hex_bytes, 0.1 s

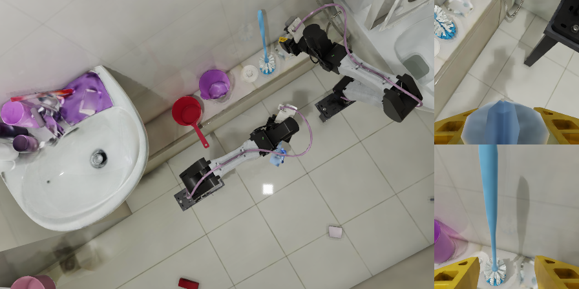R 67 1246 524, -63 50 59, 69 0 73, 43. L 59 1305 205, 32 80 50, 89 -8 -44, 38. Camera 1665, -16 98 9, 99 16 0

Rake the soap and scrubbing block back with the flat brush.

7FE8007FB80080080086C79F89780B7A2805857FFF
